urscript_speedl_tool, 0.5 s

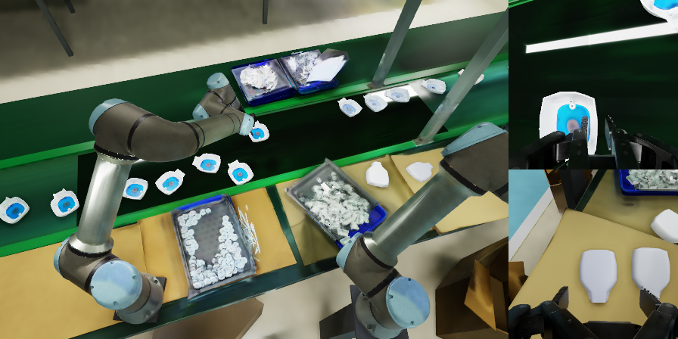R 816 914 604, -37 90 -24, -60 -4 80, 87. L -16 1043 868, 38 93 -5, -89 35 -28, 24. Camera 1065, 1 84 54, 100 -1 0

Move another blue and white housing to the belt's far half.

speedl(in_tool([0.000, 0.000, 0.000, 0.00, 0.00, 0.00]), a=5) # right
rq_move(1) # right
speedl(in_tool([0.002, 0.001, -0.086, 0.00, 0.00, 0.00]), a=5) # left
rq_move(186) # left
